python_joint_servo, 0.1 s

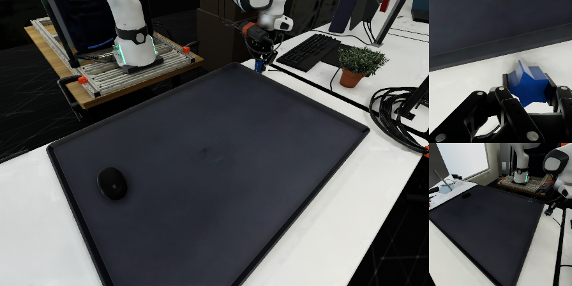R joints 15 31 27 -127 -27 151 -15, 382 384 27, -1 -1 -100, -98 19 1, 42. Camera 908 -360 467, -50 47 -73, 66 75 3
arm.servo_j([0.261, 0.536, 0.467, -2.220, -0.470, 2.643, -0.269])
arm.gripper.move(0.042)

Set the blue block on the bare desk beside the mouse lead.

arm.servo_j([0.277, 0.548, 0.454, -2.210, -0.474, 2.656, -0.237])
arm.gripper.move(0.002)
